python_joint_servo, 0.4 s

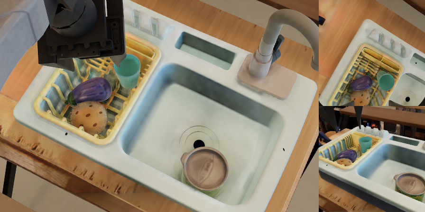R joints 9 90 84 -65 1 -22, 309 32 156, 32 4 -95, 49 -86 13, 62. Camera 55 -202 791, 35 18 -92, 46 -89 0
arm.servo_j([0.159, 1.574, 1.465, -1.133, 0.010, -0.377])
arm.gripper.move(0.062)

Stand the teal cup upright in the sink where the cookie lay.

arm.servo_j([0.000, 1.734, 1.718, -1.307, -0.246, -0.836])
arm.gripper.move(0.057)
